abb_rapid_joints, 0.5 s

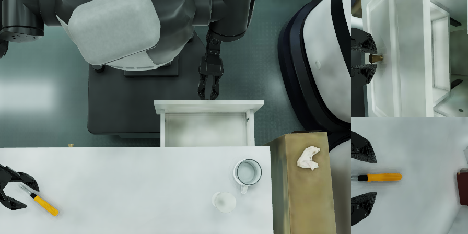R joints 2 -36 -9 -93 5 23 67, 441 -358 57, 42 53 -74, 78 -62 0, 56. L joints 47 21 -22 -77 15 -31 15, 92 225 -131, 77 -8 -64, -9 -100 1, 19. Camera 393 103 1426, -15 0 -99, 1 100 0
T_ROB_R: MoveAbsJ [2.3,-36.0,-8.8,-93.1,5.0,23.4,67.2], vmax, fine, tool0;
T_ROB_R: g_MoveTo 55.6;
T_ROB_L: MoveAbsJ [47.3,21.3,-22.2,-76.9,14.8,-31.0,15.5], vmax, fine, tool0;
T_ROB_L: g_MoveTo 18.8;

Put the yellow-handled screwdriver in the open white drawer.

T_ROB_R: MoveAbsJ [1.4,-36.3,-7.9,-91.6,5.3,22.3,67.4], vmax, fine, tool0;
T_ROB_R: g_MoveTo 54.8;
T_ROB_L: MoveAbsJ [47.7,21.3,-22.2,-76.5,14.7,-31.4,15.5], vmax, fine, tool0;
T_ROB_L: g_MoveTo 0.0;
